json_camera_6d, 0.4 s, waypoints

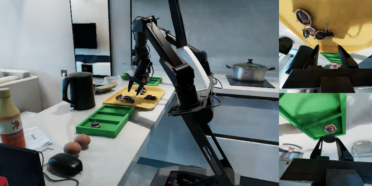R 67 -179 1688, 22 83 51, -73 -20 65, 37. L -37 -4 1162, -35 92 16, 77 38 -52, 55. Camera 389, 0 -96 -28
{"right": {"position": [0.067, -0.179, 1.688], "rotation": [-0.648, 0.514, -0.562, -0.729, -0.203, 0.654], "gripper": 0.037}, "left": {"position": [-0.037, -0.004, 1.162], "rotation": [0.536, 0.062, 0.842, 0.767, 0.381, -0.516], "gripper": 0.055}}

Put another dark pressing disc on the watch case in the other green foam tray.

{"right": {"position": [0.069, -0.178, 1.701], "rotation": [-0.632, 0.524, -0.570, -0.739, -0.188, 0.647], "gripper": 0.026}, "left": {"position": [-0.031, -0.005, 1.172], "rotation": [0.550, 0.077, 0.832, 0.753, 0.385, -0.533], "gripper": 0.056}}
